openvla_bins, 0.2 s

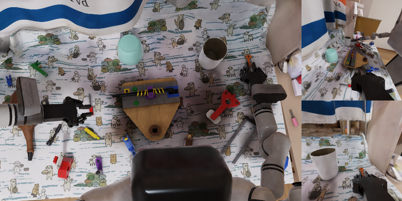R 358 -122 987, 1 -81 59, 100 2 0, 19. L -193 31 826, 78 -3 62, 29 90 -32, 20. Camera 964, 0 -20 -98

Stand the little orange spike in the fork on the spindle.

128 128 127 128 128 128 73 128 128 128 128 128 128 76
